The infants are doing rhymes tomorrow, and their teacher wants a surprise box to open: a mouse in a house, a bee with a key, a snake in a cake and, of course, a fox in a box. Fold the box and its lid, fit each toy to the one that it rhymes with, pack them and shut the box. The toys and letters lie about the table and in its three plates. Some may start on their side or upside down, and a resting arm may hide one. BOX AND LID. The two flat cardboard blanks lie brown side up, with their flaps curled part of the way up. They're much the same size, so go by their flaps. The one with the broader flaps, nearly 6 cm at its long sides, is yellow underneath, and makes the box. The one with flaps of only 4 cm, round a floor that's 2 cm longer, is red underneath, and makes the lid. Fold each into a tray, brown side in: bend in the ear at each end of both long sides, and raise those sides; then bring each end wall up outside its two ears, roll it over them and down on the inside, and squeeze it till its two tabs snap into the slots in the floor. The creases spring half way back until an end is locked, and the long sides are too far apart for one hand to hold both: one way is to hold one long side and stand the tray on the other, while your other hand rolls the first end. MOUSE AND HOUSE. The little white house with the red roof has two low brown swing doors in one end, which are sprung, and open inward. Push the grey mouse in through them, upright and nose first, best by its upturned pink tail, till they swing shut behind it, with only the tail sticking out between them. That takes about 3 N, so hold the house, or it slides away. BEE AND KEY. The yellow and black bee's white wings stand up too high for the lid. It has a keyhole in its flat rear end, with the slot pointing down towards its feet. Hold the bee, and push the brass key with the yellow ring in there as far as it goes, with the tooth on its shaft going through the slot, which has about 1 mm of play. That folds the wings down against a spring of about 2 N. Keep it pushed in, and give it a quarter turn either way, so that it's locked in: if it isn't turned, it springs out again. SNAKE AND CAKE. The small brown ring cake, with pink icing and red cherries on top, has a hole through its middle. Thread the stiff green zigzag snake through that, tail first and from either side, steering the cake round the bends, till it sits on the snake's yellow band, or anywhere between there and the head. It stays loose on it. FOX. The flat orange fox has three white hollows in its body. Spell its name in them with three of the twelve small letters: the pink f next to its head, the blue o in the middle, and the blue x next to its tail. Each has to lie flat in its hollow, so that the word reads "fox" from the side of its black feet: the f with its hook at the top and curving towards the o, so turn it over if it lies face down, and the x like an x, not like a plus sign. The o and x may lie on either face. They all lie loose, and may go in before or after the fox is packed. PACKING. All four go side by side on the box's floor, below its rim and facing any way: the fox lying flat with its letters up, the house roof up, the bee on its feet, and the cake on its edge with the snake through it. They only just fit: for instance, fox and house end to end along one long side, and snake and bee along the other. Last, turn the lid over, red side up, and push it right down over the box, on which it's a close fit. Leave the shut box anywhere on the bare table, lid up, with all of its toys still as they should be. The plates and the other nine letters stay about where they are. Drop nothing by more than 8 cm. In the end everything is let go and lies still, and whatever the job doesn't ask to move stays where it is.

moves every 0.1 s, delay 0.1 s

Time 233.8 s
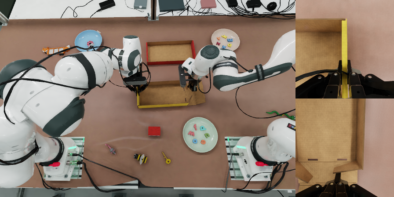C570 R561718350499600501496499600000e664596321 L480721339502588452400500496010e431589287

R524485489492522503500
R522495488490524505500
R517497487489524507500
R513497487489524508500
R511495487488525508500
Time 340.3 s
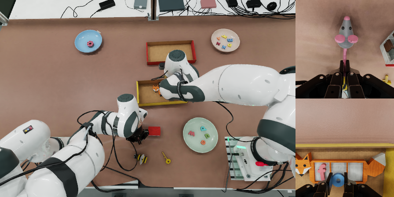C570 R529723348500600500600500505025e586581277 L484726266511588454597500524006e425581231

L499498498
R500500502 L500498498
R500501503 L500498498
R500502505 L500498497
R500503507 L500498498
R500504509 L500499498
R500505510
R500505510
R499505509
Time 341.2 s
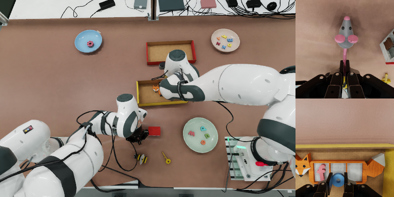C570 R529723348500600500600500504025e586581277 L484725266512588454597500525006e424581231

R498505508
R497505507
R497505507
R497505506
R498505504
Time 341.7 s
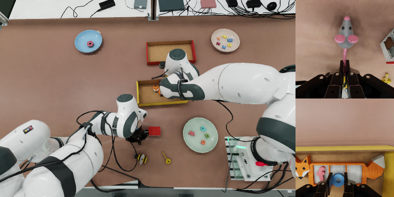C570 R529723349500600500600500504025e586581278 L484725266512588454597500525006e424581231

R499504502
R499502500
hold
R499498499
R500498499
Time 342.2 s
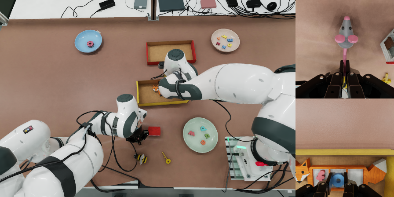C570 R529725351501600500600499505025e584583279 L484725266512588454597500525006e424581231

R500498499
R501498499
R501498499
R501498499
R501498499
R501498499
R501498499499500500514 L499501501501500500520
R501498499499500500509 L499501501501500500520
R501498499500500500509 L499501500501500500520
L500500500500501500509
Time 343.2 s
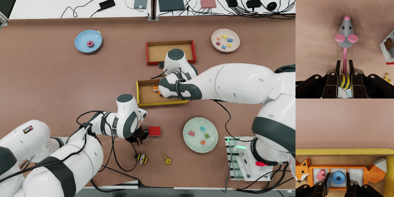C570 R529724350501600500600499505033e584583279 L484725266512588454597500525022e424581231

hold
hold
hold
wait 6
R500492500 L499491504
R500484500 L498482509
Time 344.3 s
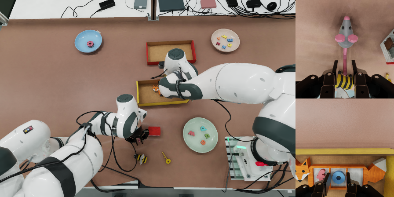C570 R529724350500600500600500505034e585582278 L484725266512588455597500524026e423580231

R500472500 L498474510
R501462499 L499468508
R502450498 L500456500498498500500
R502441498 L500447494497497500500
R515450507500509499500 L503454490498503499500
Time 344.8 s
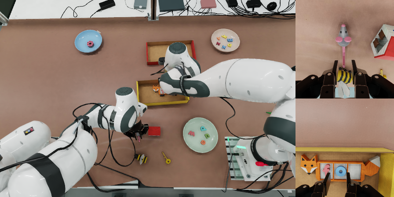C570 R528713351500600499600500506034e590578277 L483716273510590458598499521026e420577232

R528462517500516499500 L505466488499509498500
R545480530501524499500 L508482491501515498540
R556492539501529498500 L512491497504519498540
R563499545501534497500 L519495503507530496540
R565500550501537498500 L524497506510539495536
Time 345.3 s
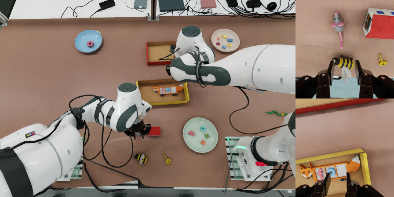C570 R538701358499600499599501487034e599572277 L484706272506591459600497507040e411571235

R564499552501538499500 L527498510510545496524
R563499553501539500500 L527500513510548498512
R561499554501539500500 L527502516510549500500
R560500554501540500500 L526504518509550502500
R560502556501540499500 L527505518508551504500
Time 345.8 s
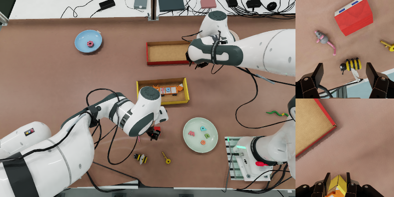C570 R568700378499600499579500439034e604572284 L493703274490595471584493446076e417575235

R560503559500540498500 L528505518507551505500
R560504562500540497500 L530505518505551506500
R560504564500539497500 L531505517502551508500
R560505566501539497500 L531504517500550510500
R561506566501539496500 L532504517499550511500
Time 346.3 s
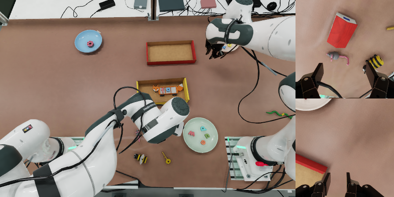C570 R593699396497600499540500408034e605575292 L501702279471595490532500405076e427583232

R561506565500539496500 L526504514500535508500
R562506565500539496500 L519505508500520505500
R562507566499539497500 L513504505500509502500
R563508566499539497500 L508503503500504501500
R555524560499534497500 L507501502
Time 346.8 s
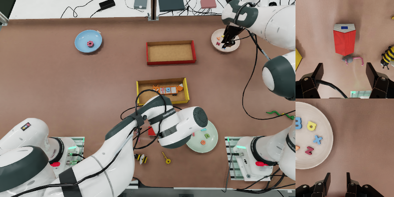C570 R616699413498600500496500400034e605583305 L506703282462593502497501400076e434590232

R547540553499529497500 L507500501
R527540538499519497500 L507501500
R510533525499511497500 L505502500
R499521517499505497500 L503502500
R493510512500503499500
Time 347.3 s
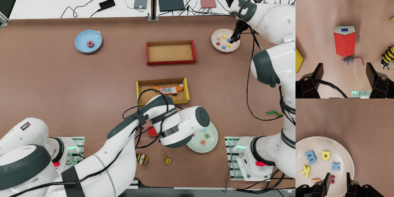C570 R634707428499600500463500407034e608596319 L508703283462593502496500400076e435591233

R493506510
R496505508
R498507506
R500508505
R501507504
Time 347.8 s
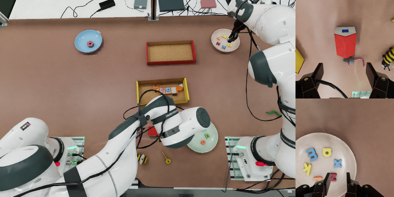C570 R632707430500600500461500408034e607598320 L508703283462592502495501400076e436592233

R502504502
hold
R500498500
R499497499
R499497499
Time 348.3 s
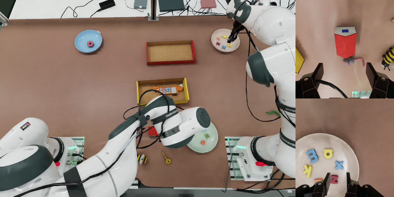C570 R633709431500600500461500408034e607600321 L508703283462592502495501400076e436592233

R499498498
R499498498
R499498498
R499498498
R499498498
R499498498
R499498498 L496514500
R499499498 L494528500
L494531500
R500501498 L495538500
R500501498 L497540500
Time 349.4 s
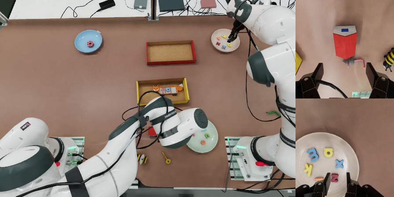C570 R633708431500600500461500408034e607599321 L506707283461592503495501400076e436593232

R500501498 L499539501
L499536501
L501527501
L502524501499500497500
L503521500498500497500
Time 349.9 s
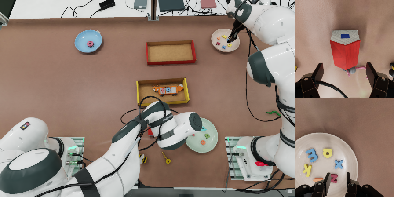C570 R633709430499600500461500408034e607599321 L504716283460592504495502400076e438596231

L502521500498499497500
L501522500498499497500
L501522500499499497500
L501522500
L501521500
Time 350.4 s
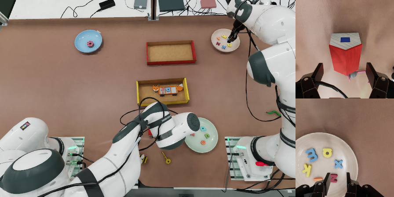C570 R633708430499600500461499408034e608599321 L503719283460592503495501400076e439597231

L502518500
L503516500
L504513500
L504512499
L504512499498499498500
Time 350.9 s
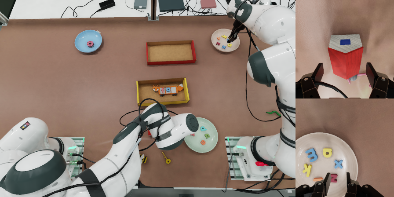C570 R633708430499600500461499408034e608599321 L503721283460592504495502400076e439598230

L504512499498499498500
L503511501
L502508501
L501504501
hold
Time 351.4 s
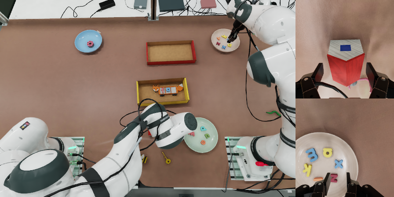C570 R632709430499600500461500408034e607599321 L503724283462592502496500400076e440599231

L502498499
L502498499
L502498499
L501498499
L501498499
hold
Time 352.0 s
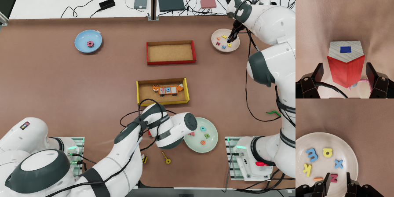C570 R632709430500600500461500408034e607599321 L504725283462593502496500400076e440600230

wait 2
L498499499
L498499499
R502515501499500499506 L498499499500500500460
R502527502499500499506 L498499499500500500460
R502529503500500499505 L498499499500500500460
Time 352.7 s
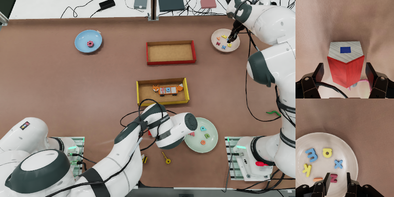C570 R632709430500600500461500408037e607599321 L504725283462593502495500400067e440600230

R503534506 L498499499500500500460
R504534507 L498499499500500500460
R503532508 L498499499500500500460
R503528509 L498499499500500500460
R501521510 L498499499
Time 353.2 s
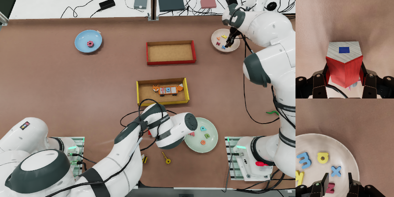C570 R633719429502600499461500408040e606603323 L504725283462593502495500400052e440600230

R500517511 L498499499
R498515511501500503500 L498499499
R498516512501500503500 L498499499
R498517512501500503500 L498499499
R499516512501500503500
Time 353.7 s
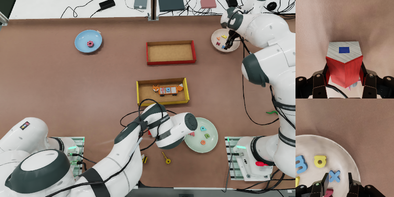C570 R634723429503600499461500408040e607605324 L504725283462593502495500400052e440600230

R499516512501500503500
R499516512501500503500
R499513512501500503500
R498511512501500503500
R498509512501501503500 L502499501
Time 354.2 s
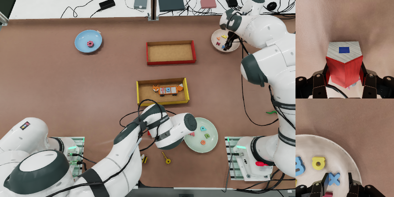C570 R634726429503600498462500408040e607607325 L503725283462592502496500400052e440599230

R498508512501501503500 L502499502
R498508511501501503500 L502499501
R498509511501501503500 L502500501
R500508509
R500506506
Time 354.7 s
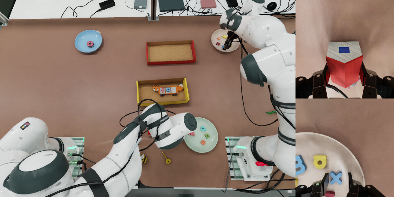C570 R633727430502600499461500408040e607608326 L503724283462593502496500400052e440599230

R500503503
hold
R497499498
R498499497
R498499497
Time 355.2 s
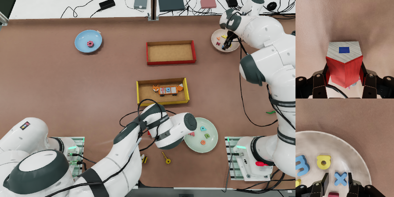C570 R634728432501600500461500408040e608610327 L503724283462593502496500400052e440599230

R499499497
R500499497
R500499497
R500499497
R500499497
R500499497
R500499497500500500460
R500499497500500500460
R500499497500500500462
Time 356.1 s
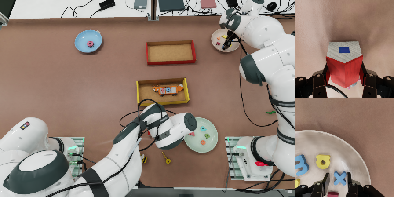C570 R633728432500600499461500408031e608610327 L503724283462593502496500400052e440599230

R500499499500500500476
R500499499500500500476
R500499499500500500476
hold
hold
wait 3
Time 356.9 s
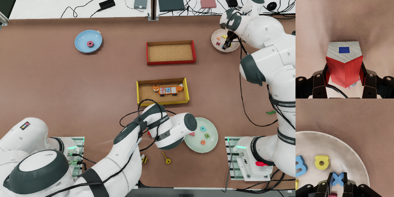C570 R633728432500600499461499408023e608610327 L504724283462593502495500400052e440599230

hold
hold
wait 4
R501487500 L500488501
R501475500 L500475501
R501463500 L499463501
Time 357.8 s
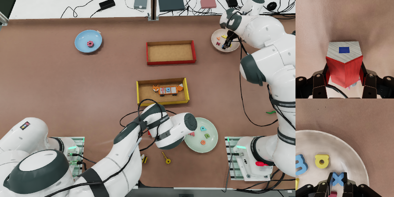C570 R633727432500600500461499408023e608609327 L504724283463593502496500400052e440599230

R502457498 L496453499
R501442495499499499490 L491444498500496500490
R500430493499498498490 L487440497501491499490
R487437481499491498490 L481452499502483498490
R474449470499485498490 L476468500502477497490
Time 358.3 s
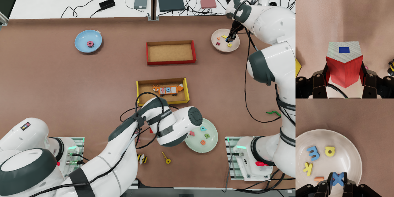C570 R632709433499600500464500407023e609600322 L506709285465594501499501400052e436593231

R459471457499476498490 L467484503503467496490
R451488448499470498490 L462494504503458494490
R447498444500465497490 L462498504502450492490
R445500443501463497490 L462499503500446491490
R444499444502461498490 L463499503498444492490
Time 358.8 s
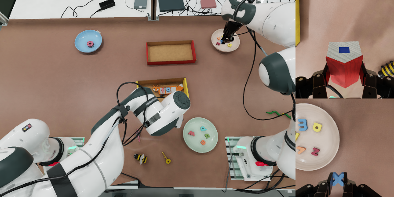C570 R614699417499600498497498400023e606585308 L498704291472596494543506410052e430586232

R442497445502461499490 L465499503496443493490
R442494446503461500490 L468499504494442494490
R442493447503461501490 L471499505493442495490
R442492449503461501490 L469500503490442497490
R442492450503461501490 L466500501488443499490
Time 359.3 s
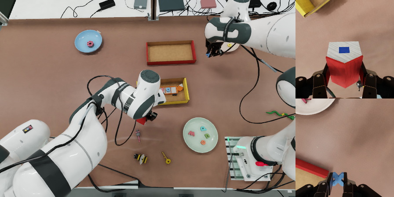C570 R591700396501600497542497409023e606576295 L489703298488597480588501453052e425581234

R442492452503461501490 L464509498487446500490
R442492454503461501490 L463518495486448501490
R442492455503461500490 L474538491489463501490
R441492456504461500490 L484554490493478500490
R440493457504461501490 L493552489495488500490
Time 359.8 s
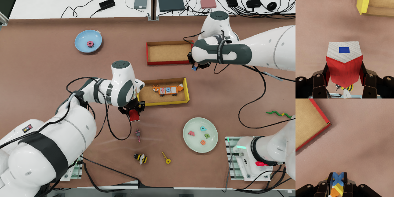C570 R565700371501600496585497447023e609569284 L477709302506594466599499517052e424578239

R440493458504461501490 L497545491497494500490
R441499460504461501490 L496532496499497501490
R441503461504462501490 L496524500
R459528477504473501490 L498516501
R476550494504484500490 L499511501
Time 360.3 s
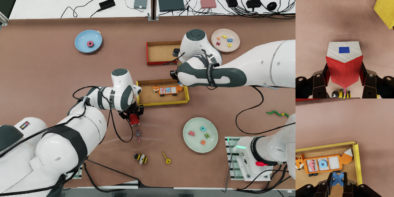C570 R541701349500600497600500495023e607569279 L476722300508592463597501524052e430582243

R492561509503494499490 L499508501
R497564517 L499507501
R496550520 L498506501
R493535520 L498506500
R490518519 L497505500
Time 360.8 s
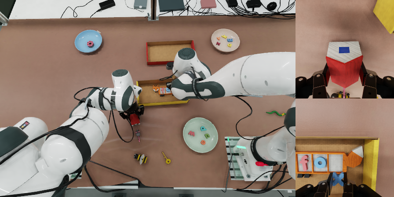C570 R540718345502600498600498506023e597574280 L476723300509593463597500524052e431583242

R488507518502501503490 L497503499
R488501517502501503490 L498501499
R489500516502501503490 L499499498
R490501515501502502490 L499499498
R490501514 L499499498
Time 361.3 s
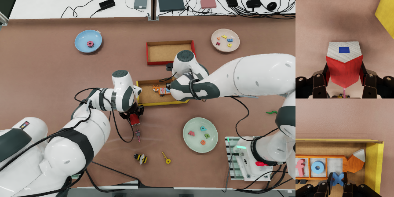C570 R540723346502600499600498506023e594576282 L476724300509593464597500524052e432584241

R492502513 L499499498
R494503510 L499499498
R497504505 L499499498
R498503501 L499499498
R499502499
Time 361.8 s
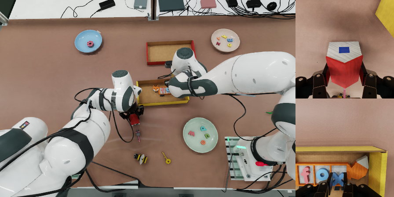C570 R537723350501600500600499505023e594578283 L475725300508593464597501524052e432584241

hold
R501498499
R501498499
R501498499
R501498499
R501498499
R501498499
R501498499
R501498499
R502499499
R503500499
R503501499
R504502499
R504502499
R504502499
R504502499
R504502499
R504502500
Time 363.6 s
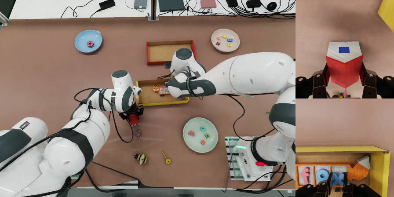C570 R537724350501600499600499505023e593578284 L475724300508593463597501524052e432584241

R503501500
hold
hold
hold
hold
